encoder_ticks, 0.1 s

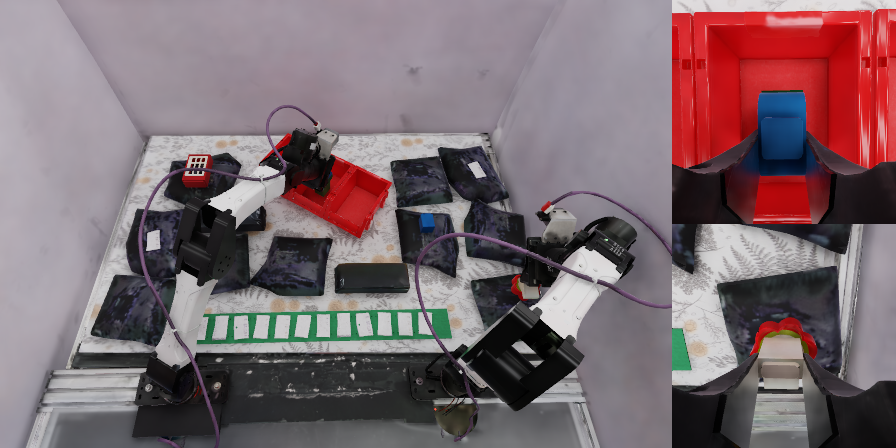R joints -50 74 62 -59 -22 -46, 195 -475 148, 48 0 -87, -1 -100 -1, 31. L joints -30 138 115 -20 3 3, 536 -6 72, 61 -41 -68, -55 -83 0, 32. Camera -126 -34 912, 52 -1 -85, -2 -100 0
1481,2894,2759,1376,1800,1530,31,1711,3613,3358,1815,2085,2077,32

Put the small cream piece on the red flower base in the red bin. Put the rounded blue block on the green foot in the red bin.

1647,2840,2721,1446,1879,1744,21,1706,3615,3363,1828,2079,2075,51
